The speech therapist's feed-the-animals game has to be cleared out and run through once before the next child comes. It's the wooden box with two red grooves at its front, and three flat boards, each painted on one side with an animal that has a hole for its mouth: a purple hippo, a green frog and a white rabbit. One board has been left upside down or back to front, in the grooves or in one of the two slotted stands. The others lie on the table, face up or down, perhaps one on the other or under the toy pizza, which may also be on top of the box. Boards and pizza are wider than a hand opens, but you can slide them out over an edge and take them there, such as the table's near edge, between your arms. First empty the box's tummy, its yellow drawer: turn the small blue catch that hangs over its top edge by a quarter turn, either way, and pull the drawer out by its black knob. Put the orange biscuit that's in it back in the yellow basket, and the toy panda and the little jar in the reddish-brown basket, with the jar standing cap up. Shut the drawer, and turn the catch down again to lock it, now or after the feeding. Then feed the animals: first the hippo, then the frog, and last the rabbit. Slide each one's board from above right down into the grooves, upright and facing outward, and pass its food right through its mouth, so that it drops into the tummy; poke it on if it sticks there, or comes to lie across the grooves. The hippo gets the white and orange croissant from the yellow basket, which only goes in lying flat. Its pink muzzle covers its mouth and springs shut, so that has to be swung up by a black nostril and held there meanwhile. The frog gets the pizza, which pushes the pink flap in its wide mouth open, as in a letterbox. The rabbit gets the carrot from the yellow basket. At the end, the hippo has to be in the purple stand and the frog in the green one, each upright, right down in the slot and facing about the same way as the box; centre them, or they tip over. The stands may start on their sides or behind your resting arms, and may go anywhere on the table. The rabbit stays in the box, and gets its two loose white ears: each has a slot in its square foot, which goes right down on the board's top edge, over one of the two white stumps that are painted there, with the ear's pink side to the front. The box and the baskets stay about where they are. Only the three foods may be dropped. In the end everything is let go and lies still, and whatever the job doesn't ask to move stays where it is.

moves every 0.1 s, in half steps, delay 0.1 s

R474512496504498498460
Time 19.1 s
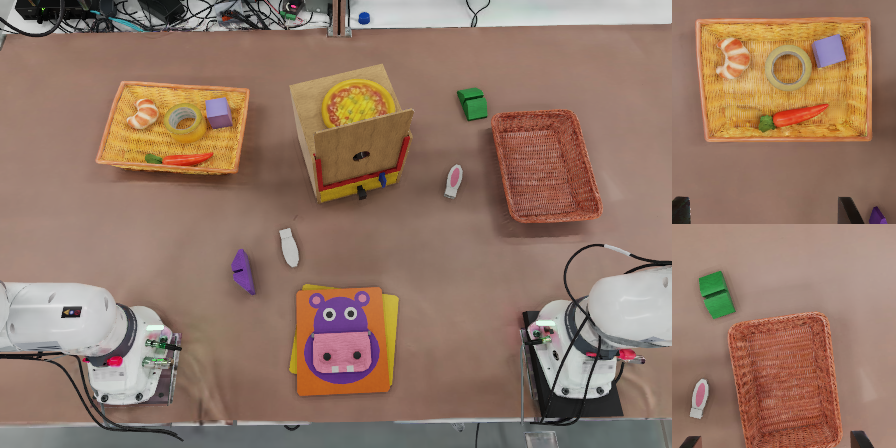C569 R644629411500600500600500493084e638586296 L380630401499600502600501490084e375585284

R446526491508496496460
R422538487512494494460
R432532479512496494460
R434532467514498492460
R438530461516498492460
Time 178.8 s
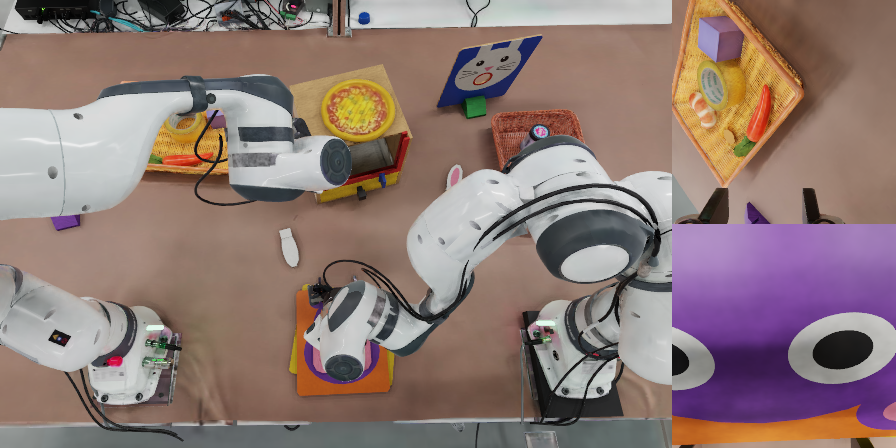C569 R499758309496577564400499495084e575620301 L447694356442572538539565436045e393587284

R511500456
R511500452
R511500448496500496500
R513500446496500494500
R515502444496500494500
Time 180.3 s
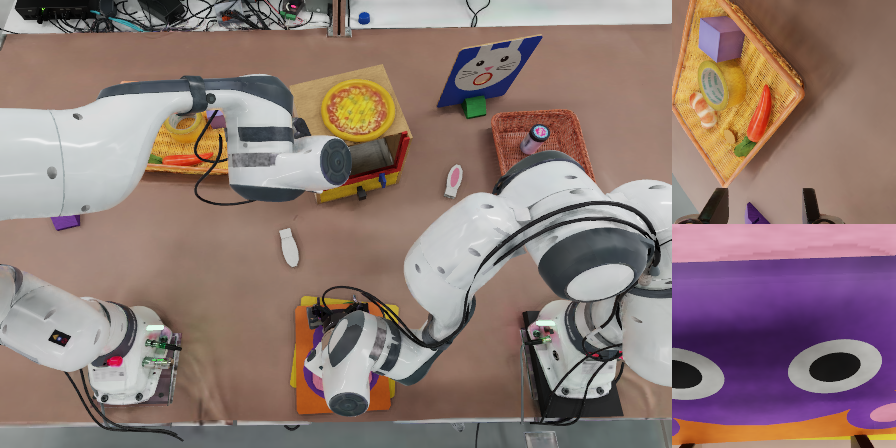C569 R498756295493575566400498492084e573620295 L447693356442572538540566436045e393587284

R521512416490508494500
R523512414490506494500
R523512412490506494500
R525512410490506492500
R525512408490506492500
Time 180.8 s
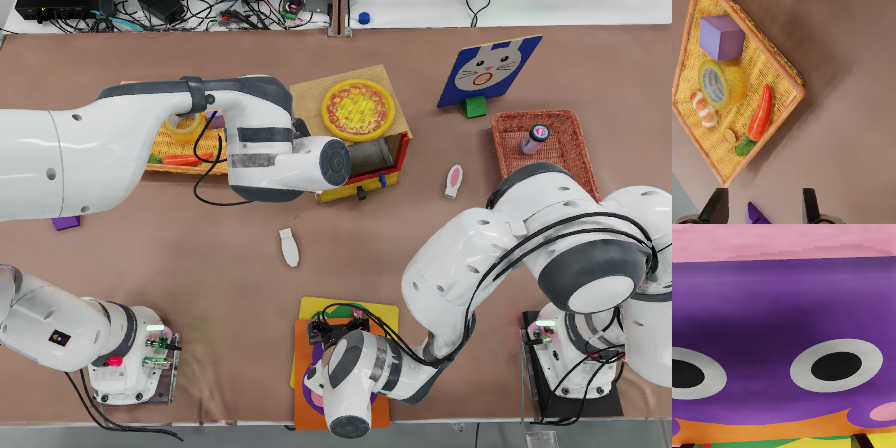C569 R498756287492574566400496493084e571621292 L447693356442572538539566436045e393587284

R500500500500500500500
R500500500
R502500508
R502500508
R502500506
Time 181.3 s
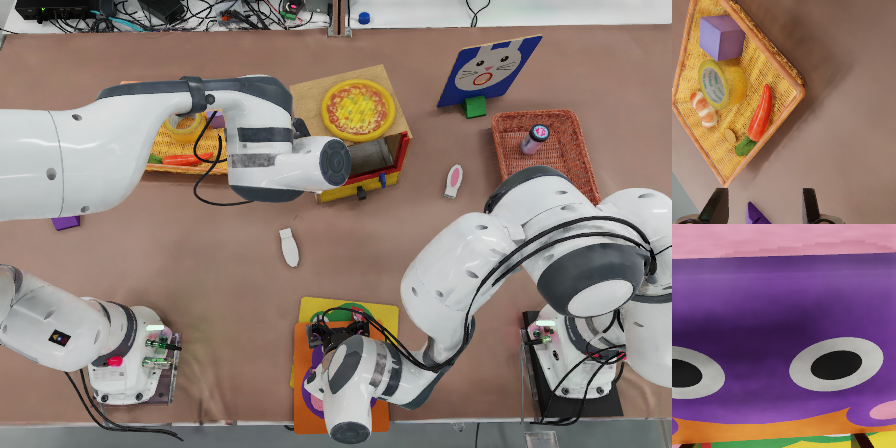C569 R498756286492574567400496493084e571621292 L447693356442572538539566436045e393587284

R502500504
R502500504
R502500504
R502500504
R502500504
R502500504
R512500516492502494500
R524498530486504490500
R524498526486504490500
R526498518488504490500
R528504502490504492500
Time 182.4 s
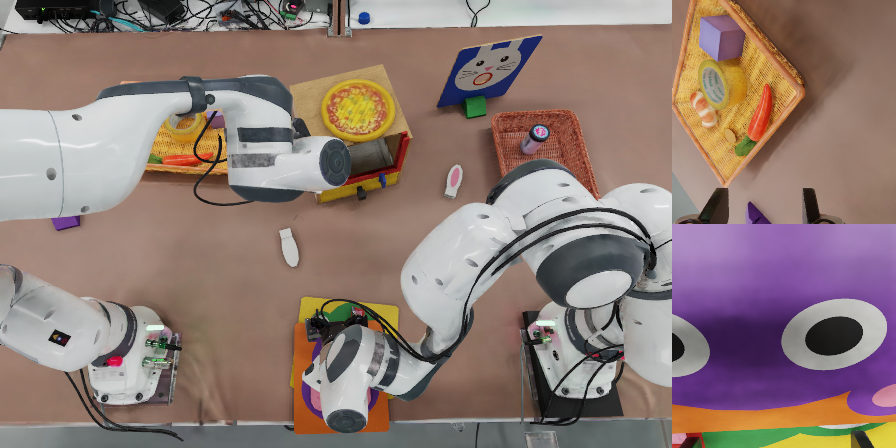C569 R497756291494576565400497494084e572621294 L447693356442572538539566436045e393587284

R530510484492502492500
R530510474494502492500
R530510470494502492500
R530508464494502492500
R530508460494502492500
R531508454494502492500
R531508448494502492500
R531510442494502492500
R531508440494502492500
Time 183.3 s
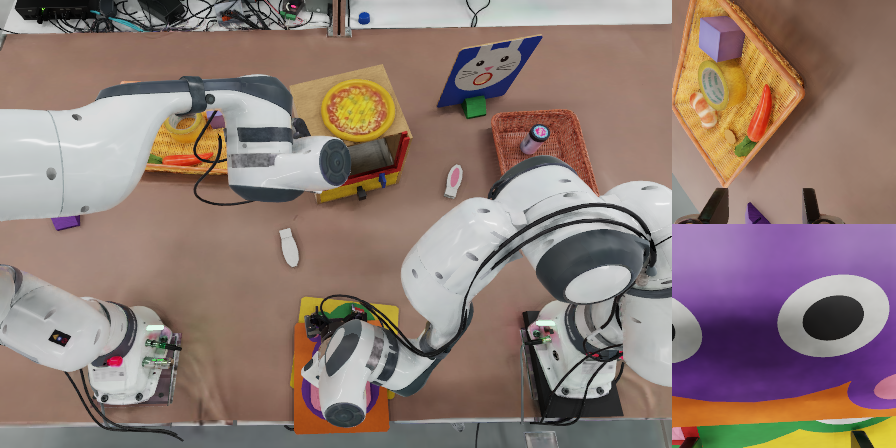C569 R497756290494576564400497494084e572621295 L447693356442572538539566436045e393587284

R531508440494504494500
R531508440494504494500
R531508440494506494500
R531508438492506494500
R529508436492508494500
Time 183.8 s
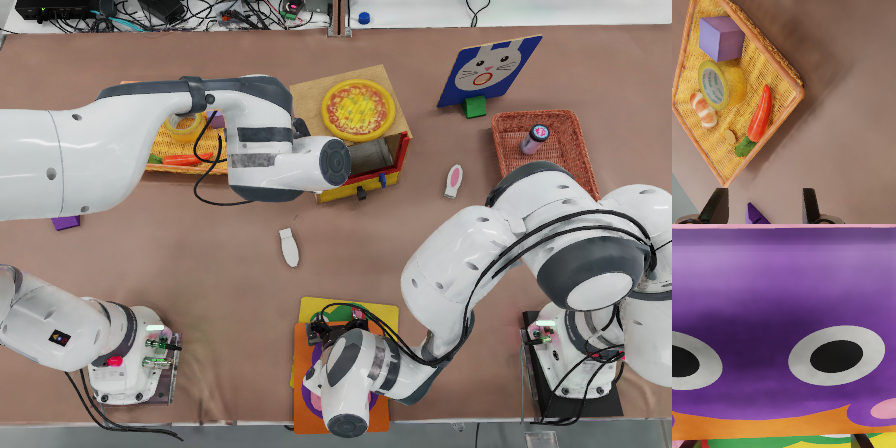C569 R498756286493576565400498492084e571621293 L447693356442572538539566436045e393587284

R529508436492508494500
R529508432494506494500
R527508430494506492500
R527508426494506492500
R525508424494506492500
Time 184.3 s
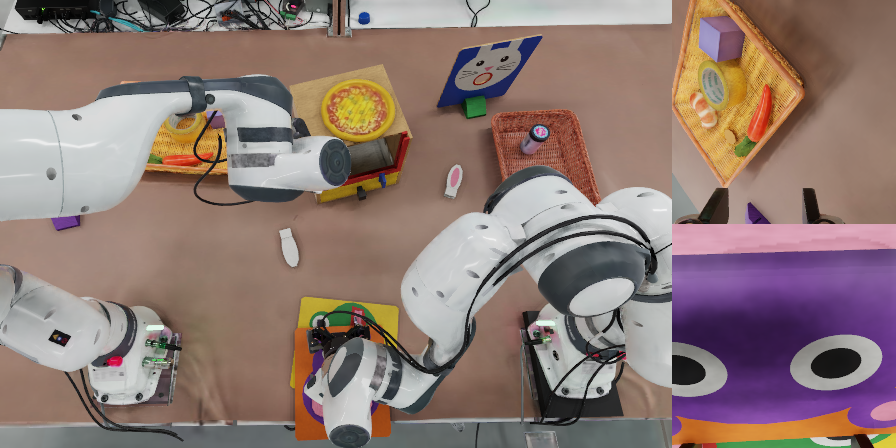C569 R499756282493576565400497493084e571621291 L447693356442572538539566436045e393587284

R525510422492506492500
R525510420492506492500
R525510416492506492500
R525510414492506492500
R525512424492506492500
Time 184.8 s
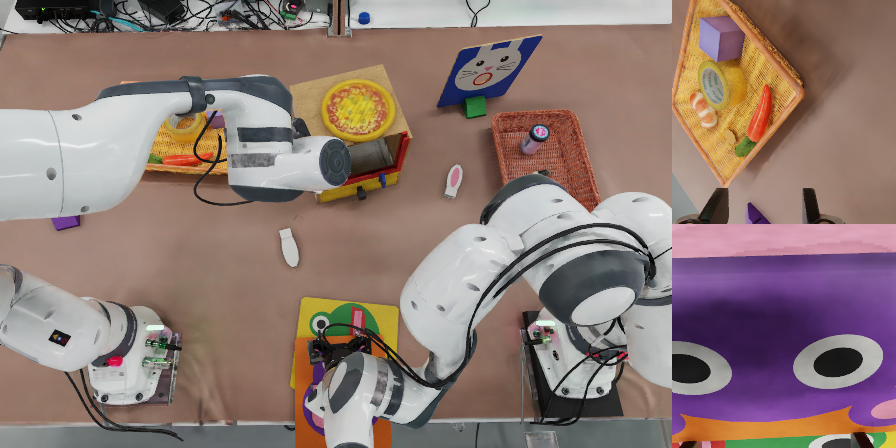C569 R499756275493576565400497492084e570622288 L447693356442572538539566436045e393587284

R523512436492506492500
R523496452492508492500
R522478460492508492500
R523442454480506492500
R521406448470506492500
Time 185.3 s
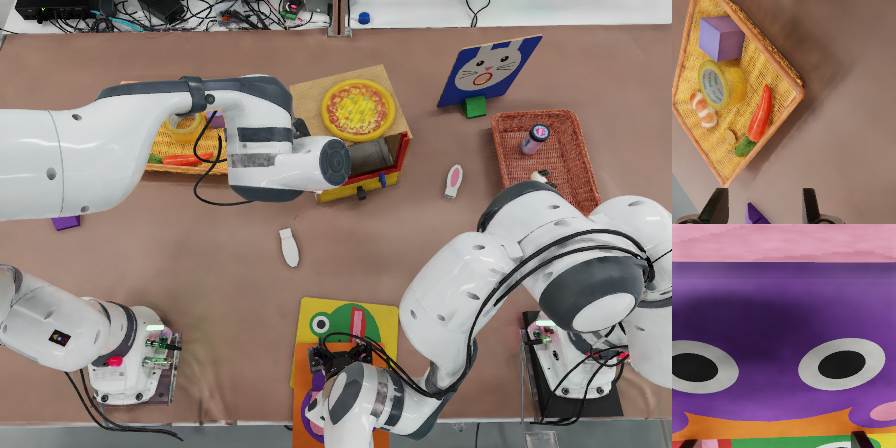C569 R500756271494577564400498493084e570622287 L447693356442572538539566436045e393587284

R517372434460502492500
R517348430460500494500
R525376452474498496500
R534416472488496498500
R540456484496496496500
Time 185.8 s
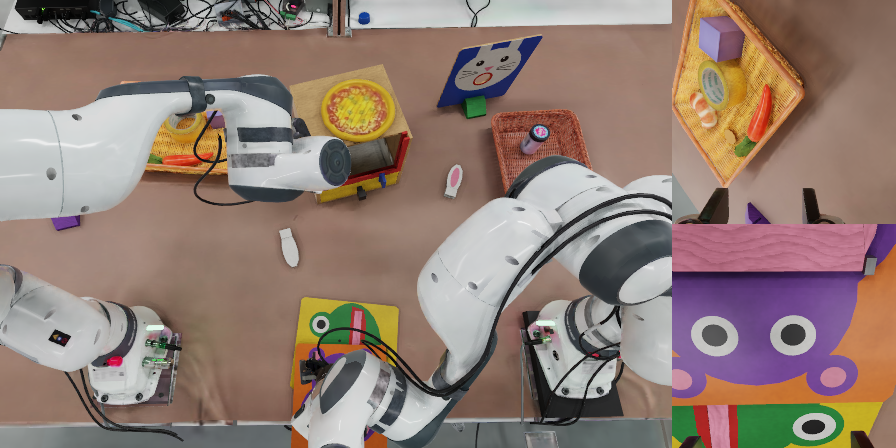C569 R497738261497589545400498497084e577614293 L447693356442572538539566436045e393587284

R542478487498496494500
R536482486498498494500
R532478488500498494500
R524474492
R516472498
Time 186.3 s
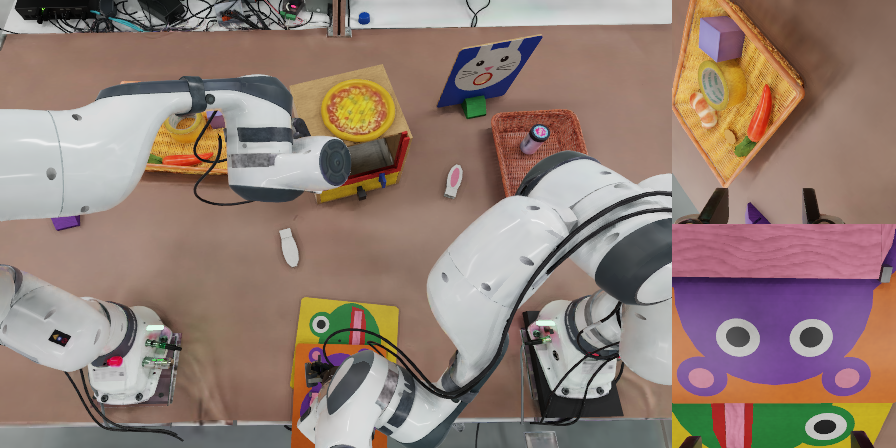C569 R501738259499590544400501496084e579611292 L447693356442572538539566436045e393587284

R508476502
R504484504
R500496504
R498504500
R498508498
